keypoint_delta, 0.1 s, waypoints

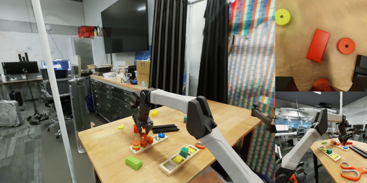R 22 415 675, -14 92 38, 93 -1 37, 33. Camera 433, -1 24 97, 100 2 0

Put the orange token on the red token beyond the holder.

R500500500511500504487500496
